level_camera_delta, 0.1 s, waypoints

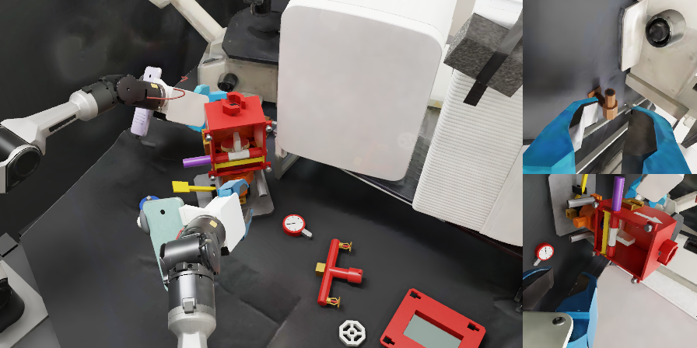R -33 870 646, 13 59 80, -26 -76 60, 32. L -74 1039 1015, 64 62 46, 19 -70 68, 35. Camera 1119, 0 78 63, 100 0 0

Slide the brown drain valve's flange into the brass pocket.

R503496501501500500501 L505504504500500500501
